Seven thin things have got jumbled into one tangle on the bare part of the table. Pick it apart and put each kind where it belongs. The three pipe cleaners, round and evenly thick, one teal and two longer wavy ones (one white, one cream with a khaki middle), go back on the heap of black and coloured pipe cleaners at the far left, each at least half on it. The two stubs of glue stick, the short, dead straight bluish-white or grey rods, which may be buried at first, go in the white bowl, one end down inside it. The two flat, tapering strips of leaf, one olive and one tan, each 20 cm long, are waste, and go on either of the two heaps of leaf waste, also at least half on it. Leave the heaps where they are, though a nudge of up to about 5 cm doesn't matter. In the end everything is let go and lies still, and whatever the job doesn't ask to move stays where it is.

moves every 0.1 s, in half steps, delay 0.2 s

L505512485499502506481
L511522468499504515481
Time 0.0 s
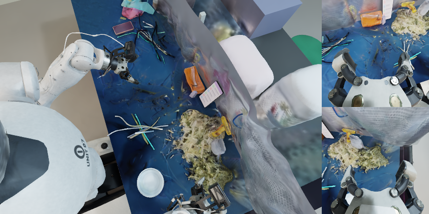C570 R552687233572557539549499413120e444680173 L477681363581558508509501400120e366669313

L524540436498508528470
L536554413498512537479
L543560397498516541469
L544562395498516541479e569508573
L544562395500516542469e581496595
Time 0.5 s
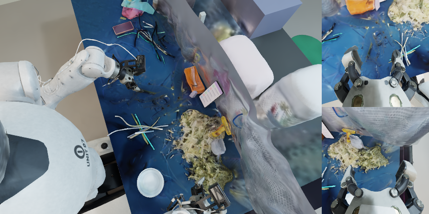C570 R552687233572557539549499413120e444680173 L481692350564576504505501400081e373670319

L538568398502518546479
L541566398503518544469
L535570415510518547479e674402645
L536566417511516545488e691412575
L539564423512514544500e693426514
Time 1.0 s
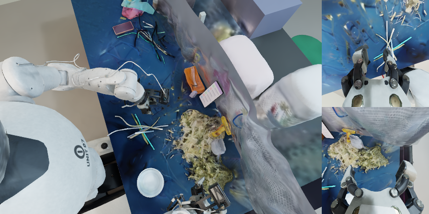C570 R552687233572557539549499413120e444680173 L490710321529595495493497400034e399663346

L537544447512512530500
L527528467509508518500
L511514483505504509500
L504504495e516488499
hold
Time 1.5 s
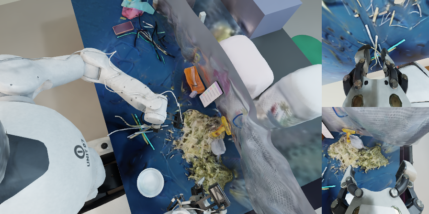C570 R552687233572557539549499413120e444680173 L497722305501600500484500401027e432651350

hold
hold
hold
L496516503
L495530502
L491548500
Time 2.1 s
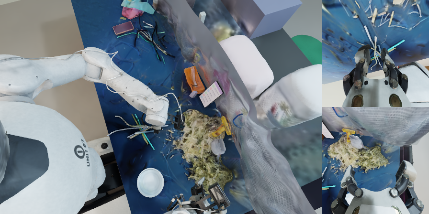C570 R552687233572557539549499413120e444680173 L497722305500600500483500401027e434650350

L494558499e508498497
L493548497e513490500
L497530505
L502514501
L499504497
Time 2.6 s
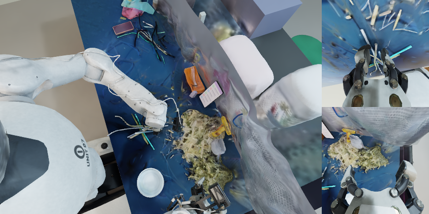C570 R552687233572557539549499413120e444680173 L496733305500600500483500401027e435650349

L498502495
L497502496
L497500496
L499500497
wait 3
L499500497500500500473
L501500498500500500473
L500500500500500500486
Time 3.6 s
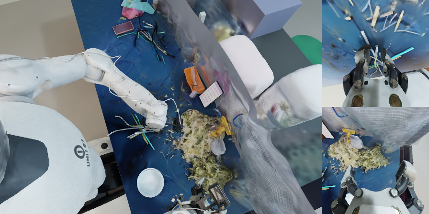C570 R552687233572557539549499413120e444680173 L496734306500600501483501401021e435650349

L500500500500498500495
L499500502500498500495
L499500502500500500495
L502490501
L502478501
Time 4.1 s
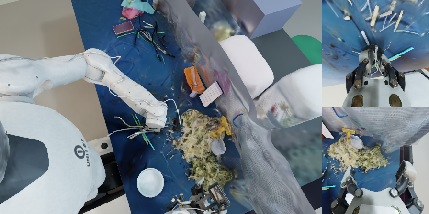C570 R552687233572557539549499413120e444680173 L496734305500600501483501401006e435650349

L502454501
L504436502e516456528
L506440501e520450527
L509450509
L505474504
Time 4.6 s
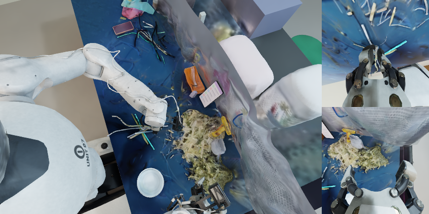C570 R552687233572557539549499413120e444680173 L495725305499600500484499401006e436646352

L502492501
hold
hold
L501496525502506501495
L501494547505512503495
L506492589511520501495
